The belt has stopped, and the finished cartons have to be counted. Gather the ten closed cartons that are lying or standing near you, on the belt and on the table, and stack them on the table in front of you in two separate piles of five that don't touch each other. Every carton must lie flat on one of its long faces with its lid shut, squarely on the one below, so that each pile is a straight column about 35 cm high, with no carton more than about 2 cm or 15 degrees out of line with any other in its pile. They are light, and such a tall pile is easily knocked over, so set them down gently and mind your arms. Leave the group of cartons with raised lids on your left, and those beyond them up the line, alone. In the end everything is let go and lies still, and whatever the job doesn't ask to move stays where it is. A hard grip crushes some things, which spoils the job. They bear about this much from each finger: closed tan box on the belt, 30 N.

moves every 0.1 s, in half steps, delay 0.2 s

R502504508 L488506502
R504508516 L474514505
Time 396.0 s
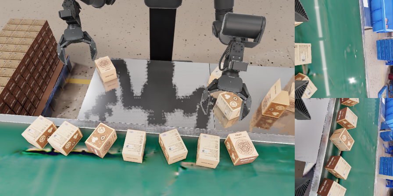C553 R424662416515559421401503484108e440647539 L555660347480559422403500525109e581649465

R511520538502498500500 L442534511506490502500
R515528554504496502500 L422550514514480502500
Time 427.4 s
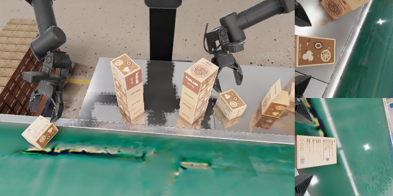C553 R386688369466570438413501549099e392610486 L583688403528571435408500460096e636609474

R481560470500500500494 L513566468500500500494
R485564472502500500488 L517568470502500498488
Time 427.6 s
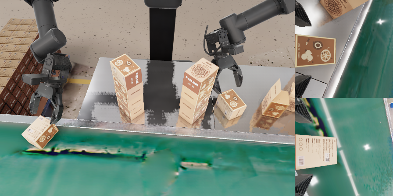C553 R385691367466570437413501548099e393612484 L584692401528571435408499460095e635610473

R485554474502500500488 L515556474502500500488
R492532484500500500488 L510534484500500500488
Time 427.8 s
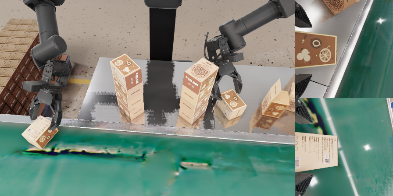C553 R384698364466570437412501548093e396615480 L585699398528571435408500460089e633613472

R494516492500502500488 L506518492500500498488
R498504496500500500488 L500508496500500500488
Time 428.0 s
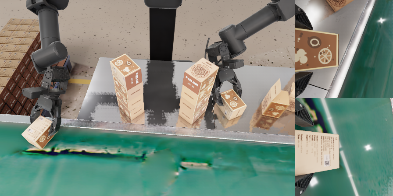C553 R383702363466571438412501548085e399617478 L587703396528571435408500460081e632615472

R500500498500500500488 L500502498500500500488
R504486500500500500488 L500490500500500500488
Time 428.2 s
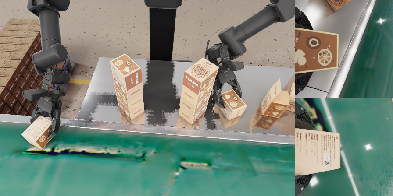C553 R382703362466571438413501549078e399618478 L586704396528571435408500460073e632615471

R506474502500500500488 L500478500500500500488
R520442506500500500488 L498450494500506500494
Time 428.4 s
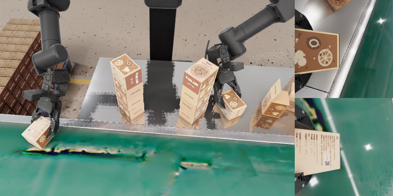C553 R383703362466571438413500548072e399618478 L586704396528571436408500460070e632615471

R530416507498500500488 L496424486498512502494
R550392511498488500488e467466537 L491396476496528502494
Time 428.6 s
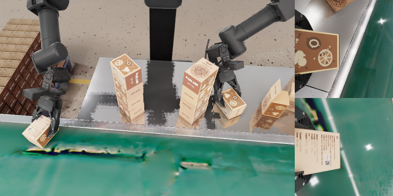C553 R384699364466571439413500549069e397616479 L586701397527572436408501462070e634612472

R562384516498480500488e463458541 L489384472496544500504
R571382522498472500494 L489372464496556500500
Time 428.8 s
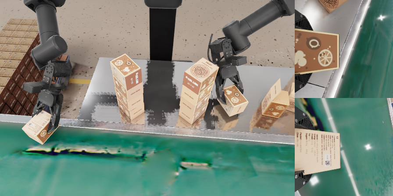C553 R389689365468571438411500546068e394612482 L585692396520572434404500471070e637605474

R575388526498466500494 L485370462496562500500
R579390526498462500494 L483368458494566500500
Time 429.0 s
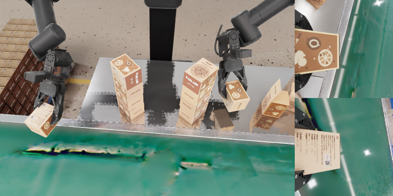C553 R397678368474571435407500537068e390607486 L583681393506573432400500491070e641593479

R583390526496460502504 L479370460494568500500
R587392528496458502500 L479370458494566500500
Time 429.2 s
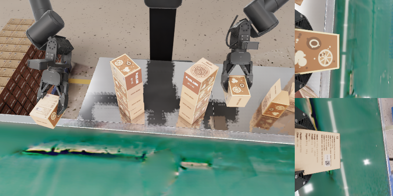C553 R405668371483572432403500524068e387601490 L580669391488572432401499517070e644584485

R589396530498456500500 L479372454494562498500
R591400530498454500500 L471374455492554498500
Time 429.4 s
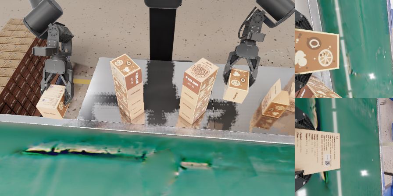C553 R414658374494571430400500509068e385595493 L577658388470572438409497542070e644579488

R593402530496454502500 L459376459494550500500
R599408532496456502500 L445382467496534500500
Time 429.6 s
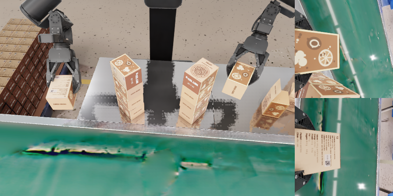C553 R424650378506572430400501492069e384590495 L574647385458572445420499559070e644578486

R603410532496456500500 L437384470494516502500
R607416533496458500500 L420396488494508502500
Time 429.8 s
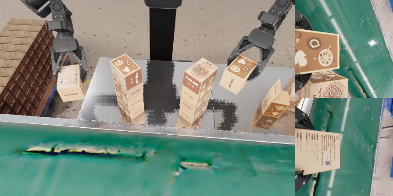C553 R434641382517572432403500476069e383587495 L569636382451573452428498570070e643580481

R611420535496460500500e511520462 L412410500494502500500
R617434539496464500500e517530448 L407444522
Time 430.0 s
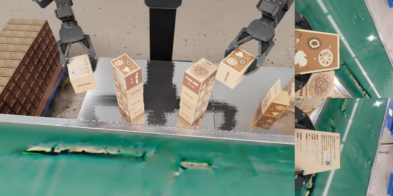C553 R444634385527572435407500462069e384587493 L562627381450572452430499571069e641582473

R621442537496468498500 L409470536e477526449
R609466537498476498500 L429508548e487526476
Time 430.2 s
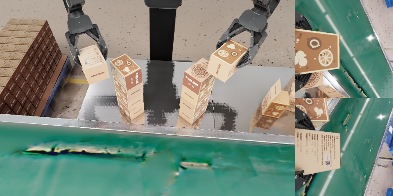C553 R456628390535571439413500450069e385590488 L552621383450571451430499571069e639584467

R597478532498486500500 L445532549
R565500524498494500500 L473536535
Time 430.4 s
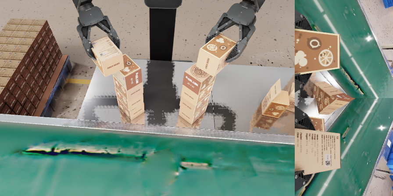C553 R467624394541571442418500443069e387592482 L544621387449571451430500572069e637586464

R544508515 L488530520
R516508506 L498516506
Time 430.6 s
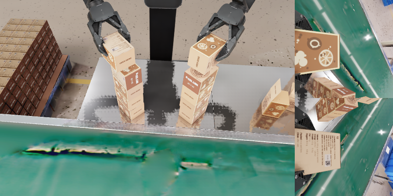C553 R475624397542571443420500440069e389593479 L541625391449571451431500572069e637587464

R508504504 L498506504
hold
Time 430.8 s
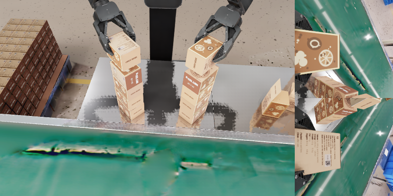C553 R477625397542570443420500440069e389594478 L541627392449571451431500572069e637588464

hold
hold
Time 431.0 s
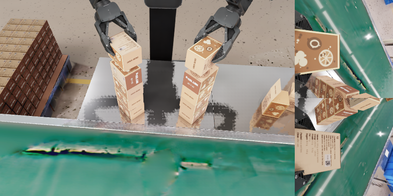C553 R477625397542570443420500440069e390594478 L541627392449571451431500572069e637588465

R500502500 L502502500
R500508502 L504508500
R500522502 L504522502
R498530502 L502530502
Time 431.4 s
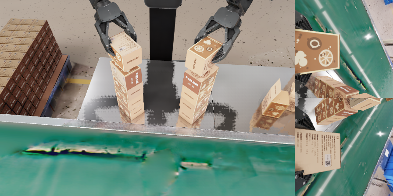C553 R477626397542570443420500440069e389595478 L541627392449571451431500572069e638588465

R498530504 L502532504
R498526504 L500526504
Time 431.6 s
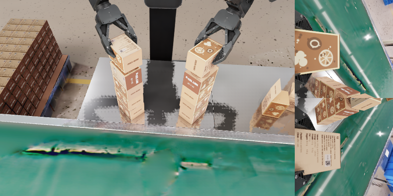C553 R477629397542570443420500440069e389596479 L541630392449570451431500572069e638588466

R500516502 L500516504
R500508500 L500510504
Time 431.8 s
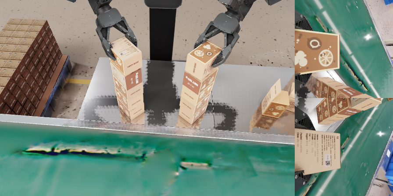C553 R477632398542570443420500440069e389597480 L541633392449571451431500572069e638589467

R500502500500498500527 L500504500500502500527
R498500500500498500527 L500502500500502500527
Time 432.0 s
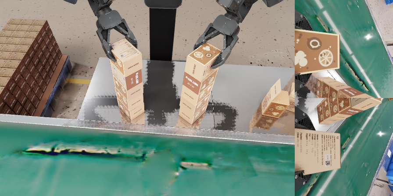C553 R477633398542570443420500441069e389597481 L541634392449571451431500572069e639589467

R492486506500500500522 L506488506500500500522
R486476512500500502509 L512476514500500500509
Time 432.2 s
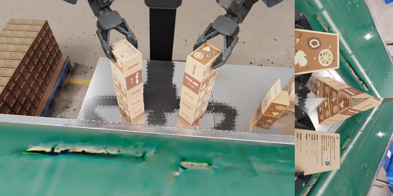C553 R477633398543570443420500440086e389597481 L541634392449571451431500573087e639588468

R475442529 L529442525
R465416541 L541416537
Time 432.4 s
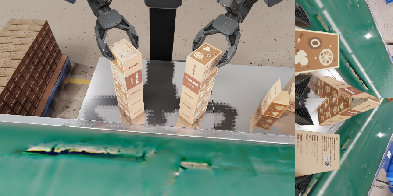C553 R476631399543571444420501440095e388595482 L542632393448571452431499572095e640587469

R457400541 L549400535
R457402541 L547402535
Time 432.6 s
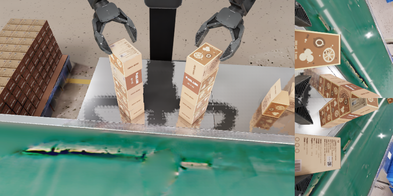C553 R473623404543571445420501439095e386590485 L546624398448571453431498573096e641583474

R467426529 L535428525
R476450517 L524452511
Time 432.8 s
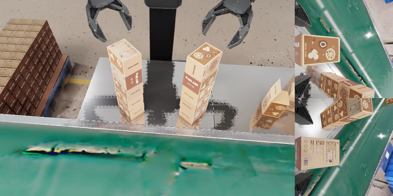C553 R470614409543571445421501439095e384585490 L550615402448571453432499573096e643578479

R488478508 L512478506
R492490500 L506490500
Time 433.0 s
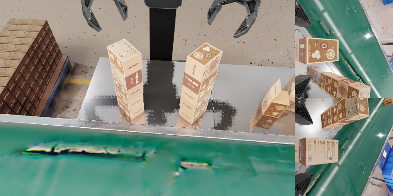C553 R468609411543571444420500439095e384582492 L552610404448571452432500573096e643576481

hold
hold
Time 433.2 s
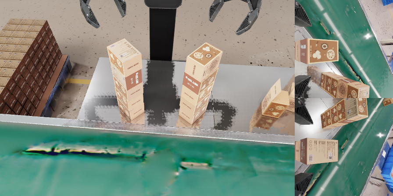C553 R467608411543571443420500440095e383581493 L553609404448571451431500573096e643576482

hold
hold
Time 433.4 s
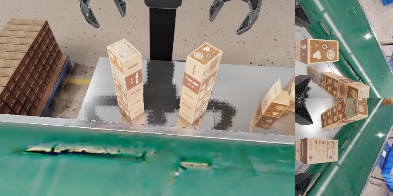C553 R467608411543571443420500440095e383581493 L553609404448571451431500573096e643576482

hold
hold
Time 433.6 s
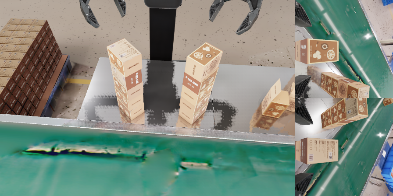C553 R467608411542571443420500440095e383581493 L553609404449571451431500573096e643576482

hold
hold
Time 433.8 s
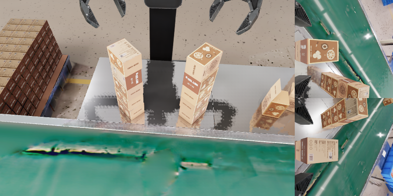C553 R467608411542571443420500440095e383581493 L553609404449571451431500573096e643576482

hold
hold
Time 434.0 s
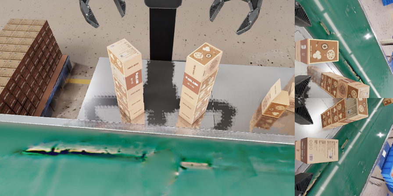C553 R467608411542571443420499440095e383581493 L553609404449571451431500573096e643576482

hold
hold
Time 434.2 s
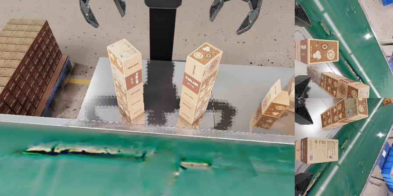C553 R467608411542571443420499440095e383581493 L553609404449571451431500573096e643576482

hold
hold
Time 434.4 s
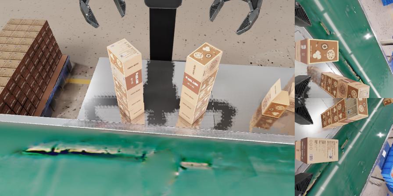C553 R467608411542571443420499440095e383581493 L553609404449571451431500573096e643576482

done
